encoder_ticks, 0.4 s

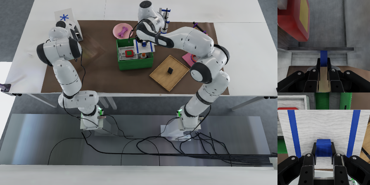R joints 39 5 1 -100 -2 107 36, 453 -24 244, 1 -1 -100, 12 -99 2, 27. L joints 2 20 10 -121 -14 170 8, 664 621 62, 45 14 -88, 33 -95 1, 13. Camera -310 20 1193, 36 -1 -93, 1 -100 1
2497,2110,2057,905,2023,3265,2456,27,2068,2276,2164,672,1886,3978,2140,13

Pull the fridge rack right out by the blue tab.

2497,2110,2057,904,2023,3265,2456,0,2065,2268,2166,664,1888,3979,2138,13
